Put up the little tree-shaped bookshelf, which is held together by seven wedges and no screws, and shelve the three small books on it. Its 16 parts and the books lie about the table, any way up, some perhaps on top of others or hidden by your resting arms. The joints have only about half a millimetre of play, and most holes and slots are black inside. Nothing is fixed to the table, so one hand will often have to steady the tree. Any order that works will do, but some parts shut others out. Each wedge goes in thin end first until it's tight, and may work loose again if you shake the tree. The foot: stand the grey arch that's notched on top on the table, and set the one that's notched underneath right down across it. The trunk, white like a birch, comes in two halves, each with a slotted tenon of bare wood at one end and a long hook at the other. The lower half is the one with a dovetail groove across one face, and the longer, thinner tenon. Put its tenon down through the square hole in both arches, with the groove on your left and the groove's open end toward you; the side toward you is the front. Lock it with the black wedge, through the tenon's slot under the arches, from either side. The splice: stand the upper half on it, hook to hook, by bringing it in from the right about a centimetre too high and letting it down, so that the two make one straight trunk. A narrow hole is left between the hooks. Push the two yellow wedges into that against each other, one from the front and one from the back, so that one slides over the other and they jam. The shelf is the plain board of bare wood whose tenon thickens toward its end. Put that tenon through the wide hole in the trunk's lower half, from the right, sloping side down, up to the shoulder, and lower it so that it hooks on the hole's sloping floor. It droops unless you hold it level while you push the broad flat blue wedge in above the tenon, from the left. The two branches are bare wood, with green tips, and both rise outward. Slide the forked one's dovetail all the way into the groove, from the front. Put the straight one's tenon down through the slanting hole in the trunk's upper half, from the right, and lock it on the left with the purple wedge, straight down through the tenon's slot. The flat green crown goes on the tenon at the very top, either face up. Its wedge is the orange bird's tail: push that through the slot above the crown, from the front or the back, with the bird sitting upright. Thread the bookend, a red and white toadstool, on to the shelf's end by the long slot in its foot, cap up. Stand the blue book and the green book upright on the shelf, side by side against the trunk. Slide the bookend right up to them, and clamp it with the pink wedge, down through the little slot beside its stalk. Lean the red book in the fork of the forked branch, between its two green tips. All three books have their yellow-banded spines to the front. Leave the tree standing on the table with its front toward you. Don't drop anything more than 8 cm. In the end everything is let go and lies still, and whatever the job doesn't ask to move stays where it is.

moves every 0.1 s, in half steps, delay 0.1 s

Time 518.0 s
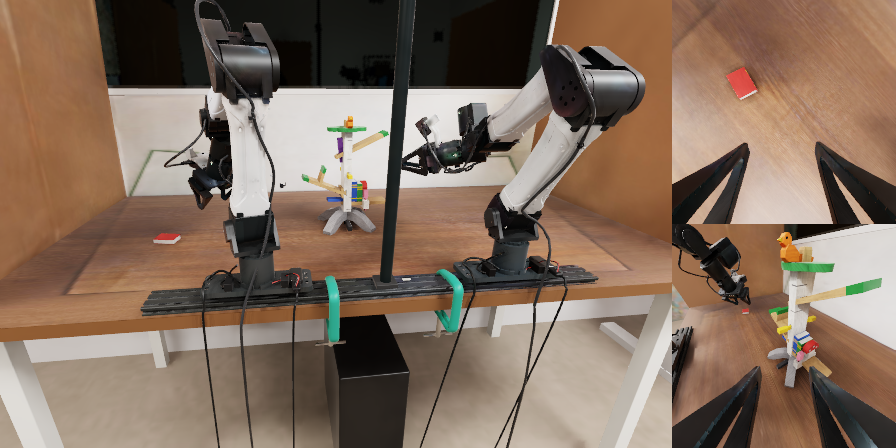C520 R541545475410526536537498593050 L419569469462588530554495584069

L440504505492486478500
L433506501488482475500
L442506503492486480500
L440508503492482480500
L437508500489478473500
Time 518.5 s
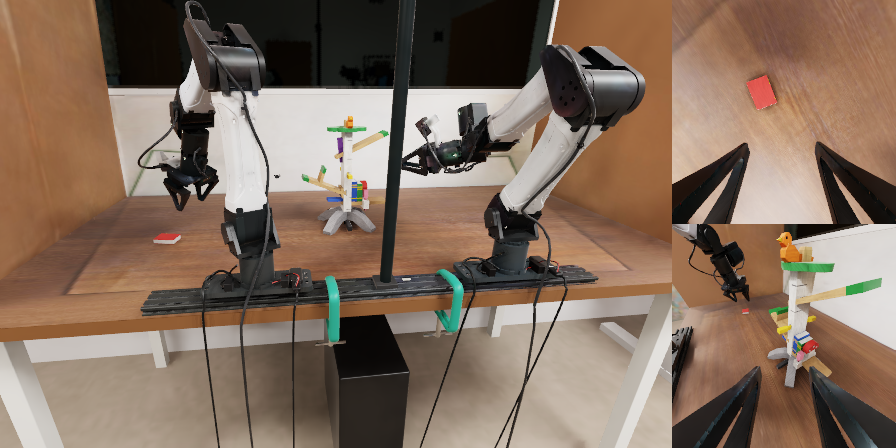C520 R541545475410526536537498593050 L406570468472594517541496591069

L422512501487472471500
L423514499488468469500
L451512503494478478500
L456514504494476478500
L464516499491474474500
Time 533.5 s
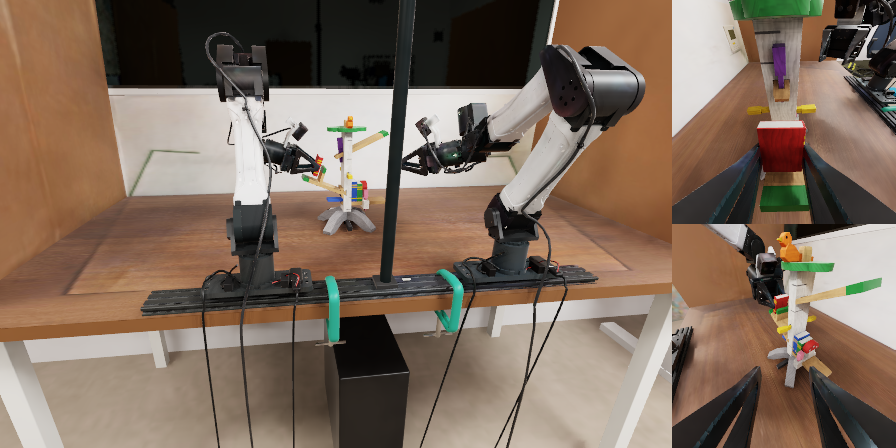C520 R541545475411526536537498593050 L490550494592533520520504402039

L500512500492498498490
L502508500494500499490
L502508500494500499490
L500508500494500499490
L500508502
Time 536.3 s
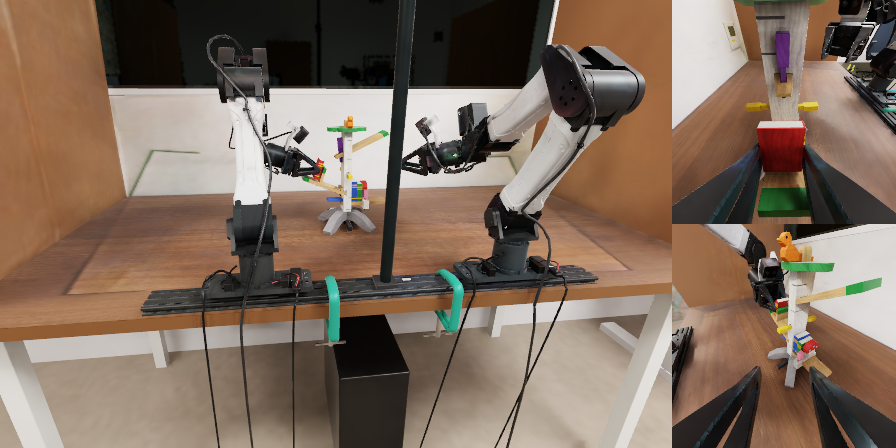C520 R541545475411526536537498593050 L491552494592533520521501402039

L501504496
hold
hold
hold
L500500500498500500528
L500498500498500500528
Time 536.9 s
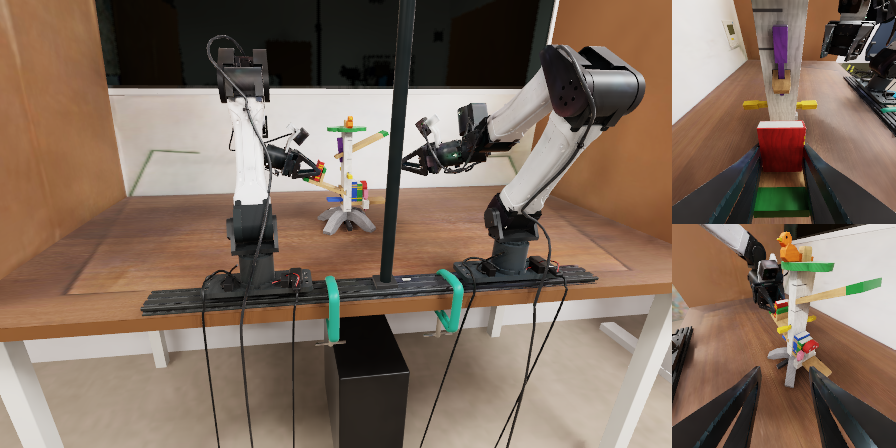C520 R541545475411526536537498593050 L491553494592533519521500402044

L500498500500500500516
hold
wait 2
L473488501500498502500
L445474501503496505500
L443476511511496506500
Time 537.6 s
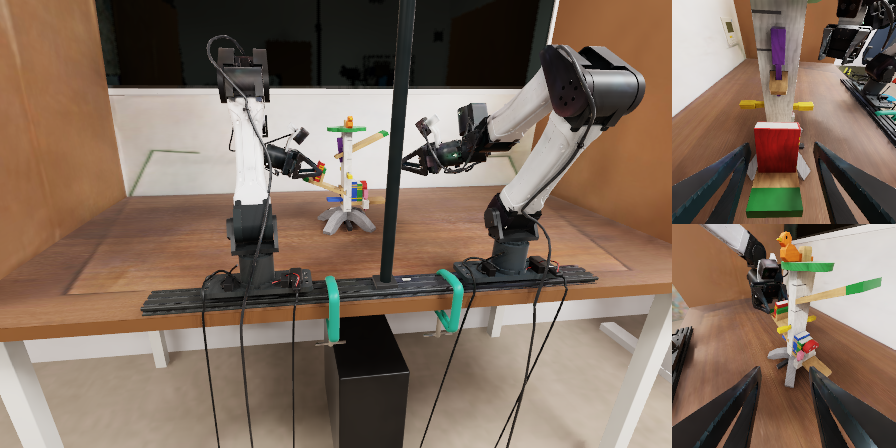C520 R541545475411526536537498593050 L490551492593533518521495402066

L429476511519496508500
L425478496515498509500
L428480474519490508500
L437482455525482507500
L459482441522480504500
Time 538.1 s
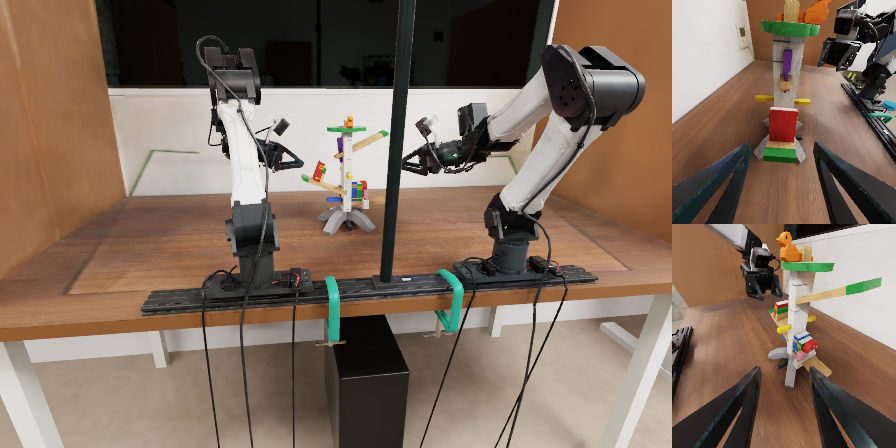C520 R541545475411526536537498593050 L478547490592532524527494404066

L478482435518478501500
L492490437513478498500
L499498441503480494500
L498498457499482494500
L499496465499482494500
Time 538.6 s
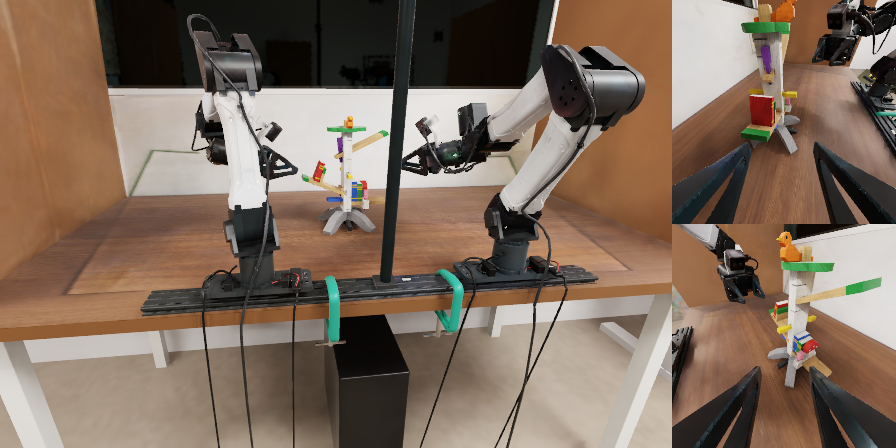C520 R541545475411526536537498593050 L475547477588530538539502408066

L498492469501482494500
L497490471499482494500
L496490477499484494500
L496492481497486495500
L495492483497488495500
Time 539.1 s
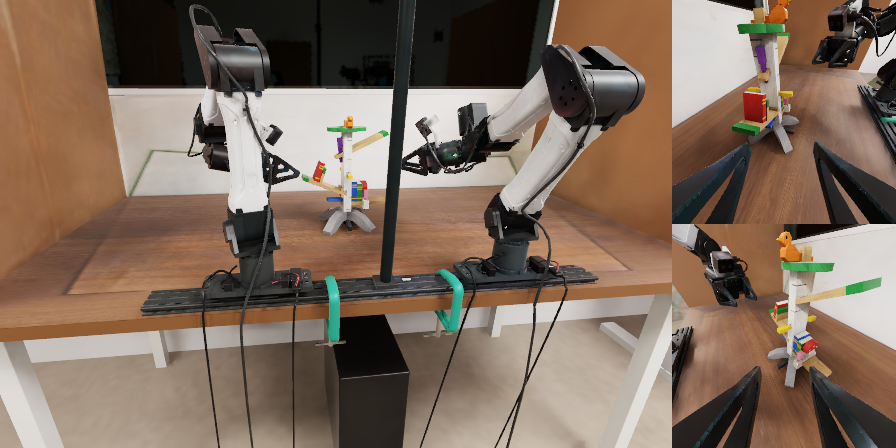C520 R541545475411526536537498593050 L476548471584527547548502412066

L493494482499488496500
L493494482501488496500
L494494487502490498500
L495492493502492498500
L494494497
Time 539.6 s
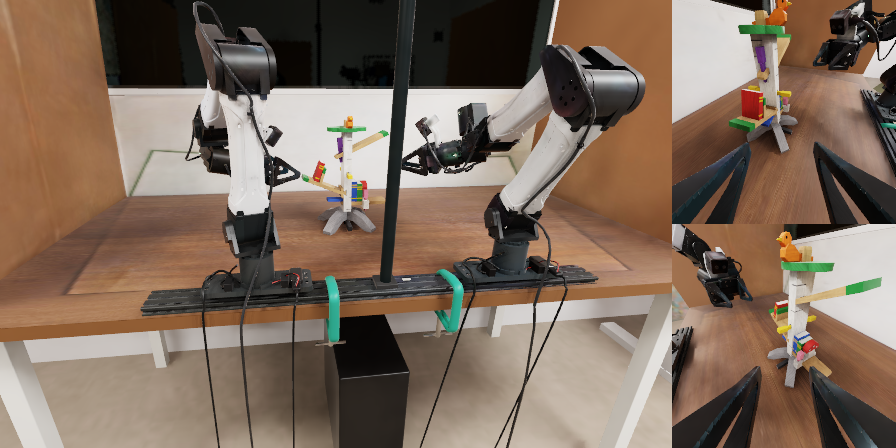C520 R541545475411526536537498593050 L476548468582526551552501415066

L492494498
L492496498
L492494498
L496496499
hold
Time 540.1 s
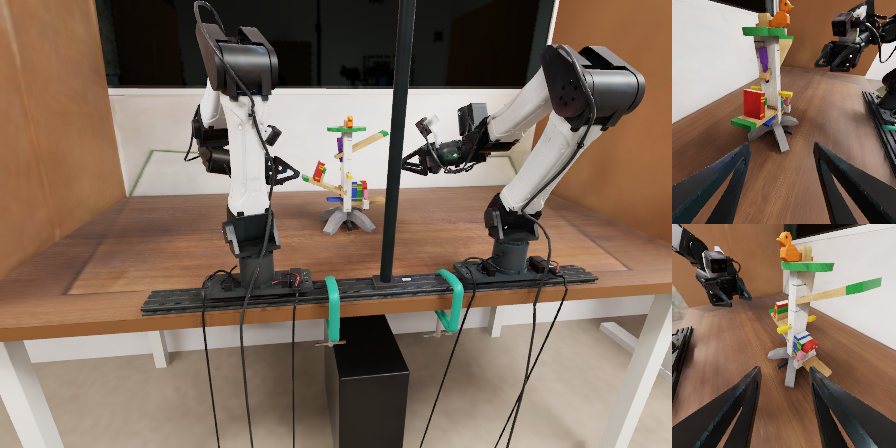C520 R541545475411526536537498593050 L476547468581525552554500416066

hold
hold
hold
hold
hold
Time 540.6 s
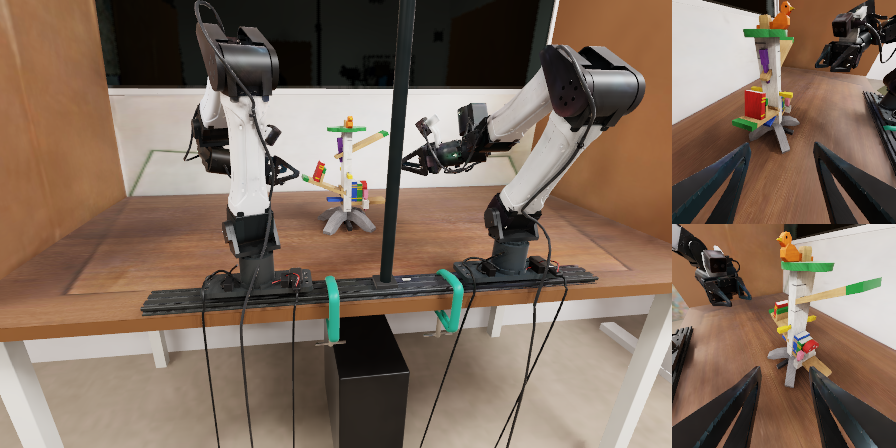C520 R541545475411526536537498593050 L476547468581525553555501416066

hold
hold
hold
hold
hold
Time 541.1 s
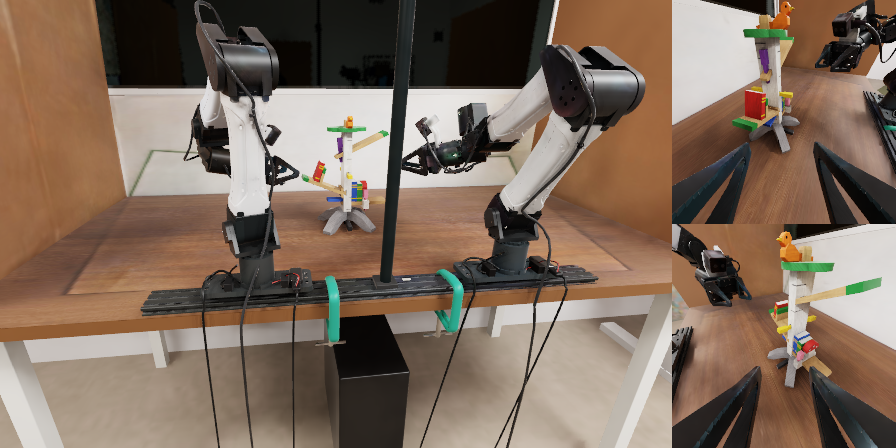C520 R541545475411526536537498593050 L476547468581525553555501416066

hold
hold
hold
hold
hold
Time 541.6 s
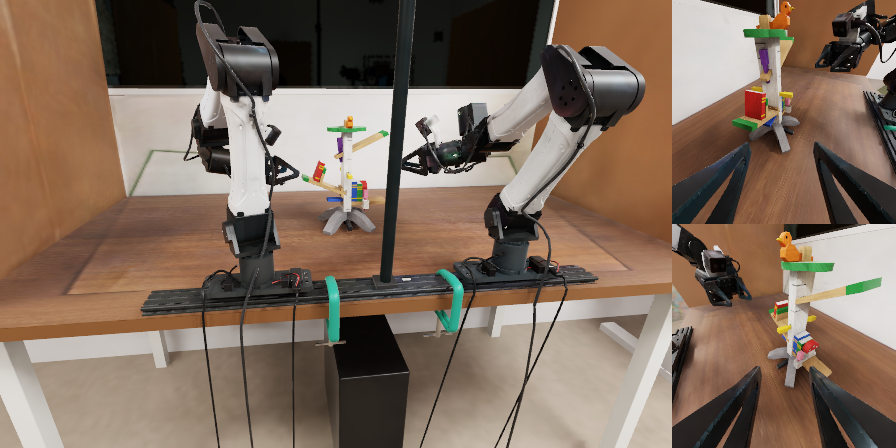C520 R541545475411526536537498593050 L476547468581525553555501416066

done
